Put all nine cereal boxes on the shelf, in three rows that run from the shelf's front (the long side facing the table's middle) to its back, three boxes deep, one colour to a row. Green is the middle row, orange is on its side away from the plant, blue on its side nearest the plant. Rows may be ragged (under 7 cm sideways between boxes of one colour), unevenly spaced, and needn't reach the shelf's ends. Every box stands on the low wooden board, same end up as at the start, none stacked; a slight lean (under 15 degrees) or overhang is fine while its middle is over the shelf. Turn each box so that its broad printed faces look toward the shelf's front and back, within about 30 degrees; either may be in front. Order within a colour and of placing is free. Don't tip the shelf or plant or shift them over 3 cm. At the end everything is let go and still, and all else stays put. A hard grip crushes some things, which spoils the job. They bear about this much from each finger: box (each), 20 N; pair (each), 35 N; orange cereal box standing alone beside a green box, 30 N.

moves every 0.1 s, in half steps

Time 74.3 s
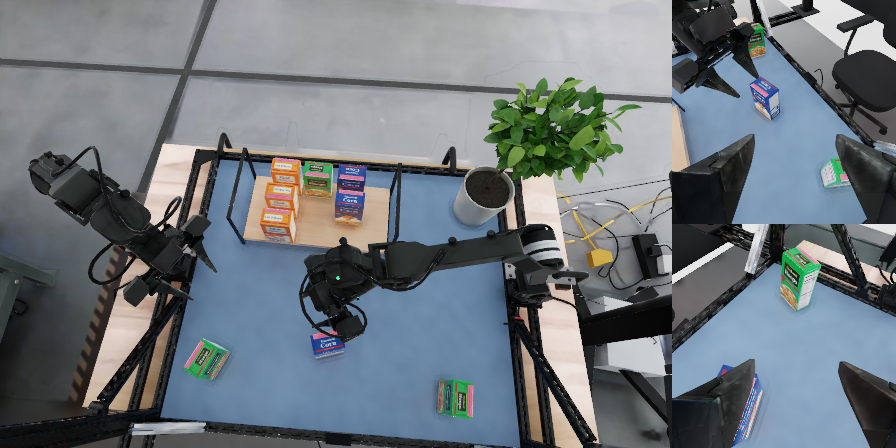C566 R493707284433566466450494586061 L442675295566561456444502417060

R699522315512430483500
R712530344512430483500
R718534374509432485500
R713536406509436487500
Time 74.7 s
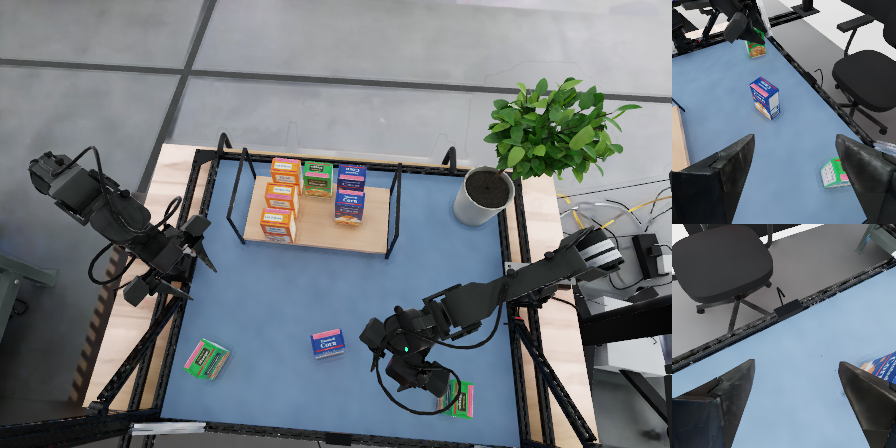C566 R535711254462575446415496553061 L442675295566561456444502417060

R698538437509442489500
R674534461507450491500
R642530478505458492500
R605524489505468494500
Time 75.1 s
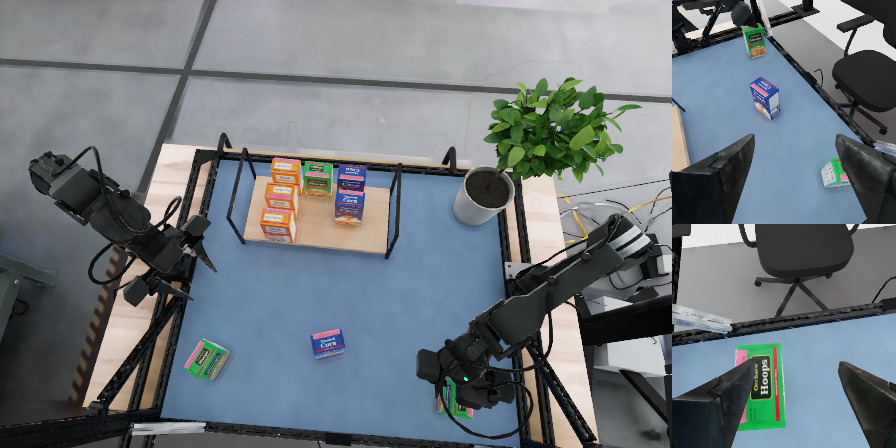C566 R565717246484579440403500525061 L442675295566561456444502417060

R562514497502482496500
R526506500500494498500
R504500500
hold
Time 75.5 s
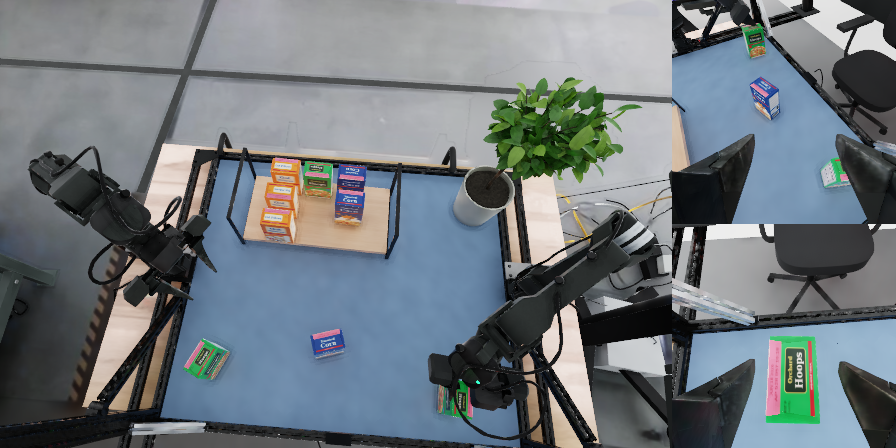C566 R572718246490579440401501517061 L442675295566561456444502417060

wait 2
R502514496
R503528494500498500500
R504544496
R500546500
